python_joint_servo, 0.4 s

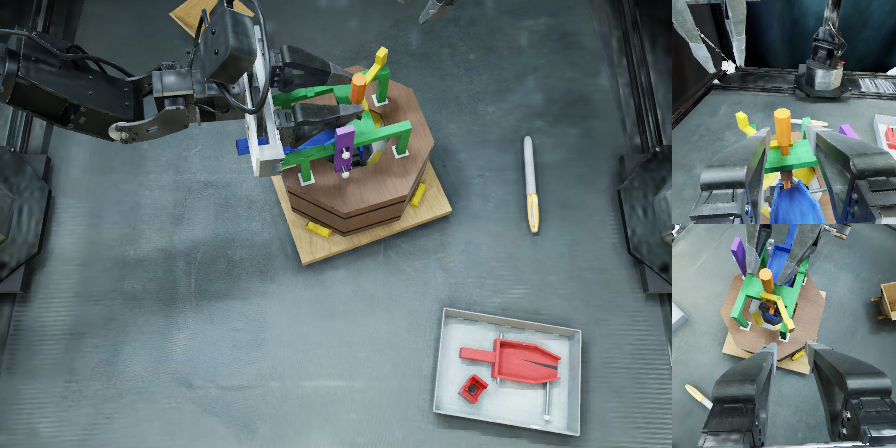R joints -44 0 8 46 77 -88, 152 -86 245, -43 55 -72, 80 60 -2, 25. L joints 6 1 43 -9 -37 6, 71 -16 206, 18 -97 -14, -98 -19 2, 32. Camera -247 -8 722, 33 1 -94, 0 -100 0
right.servo_j([-0.767, 0.008, 0.134, 0.798, 1.346, -1.531])
right.gripper.move(0.025)
left.servo_j([0.108, 0.015, 0.754, -0.150, -0.640, 0.097])
left.gripper.move(0.032)

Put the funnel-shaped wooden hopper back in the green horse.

right.servo_j([-0.677, -0.253, 0.358, 0.630, 1.136, -1.175])
right.gripper.move(0.026)
left.servo_j([0.105, -0.038, 0.772, -0.154, -0.634, 0.107])
